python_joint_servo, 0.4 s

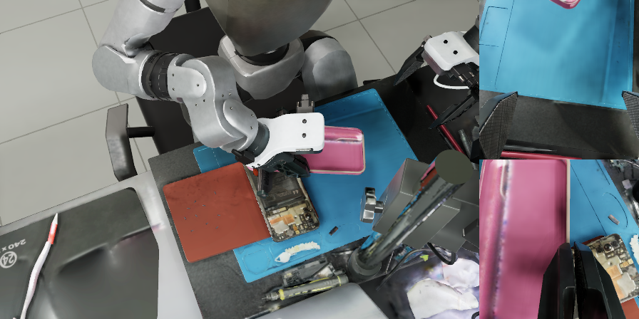R joints -3 -32 12 -44 -6 65 52, 207 -85 72, 36 57 -74, 84 -54 -1, 2. L joints -45 86 -64 -20 -38 7 -45, 193 116 87, -2 -64 -77, -100 0 2, 82. Camera 466 -331 766, -41 22 -89, 48 88 0
right.servo_j([-0.055, -0.566, 0.211, -0.776, -0.096, 1.132, 0.904])
right.gripper.move(0.002)
left.servo_j([-0.778, 1.501, -1.116, -0.344, -0.664, 0.119, -0.792])
left.gripper.move(0.082)

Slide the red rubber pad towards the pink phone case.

right.servo_j([0.084, -0.560, 0.087, -0.814, -0.093, 1.097, 0.888])
right.gripper.move(0.000)
left.servo_j([-0.828, 1.437, -1.123, -0.406, -0.637, 0.254, -0.763])
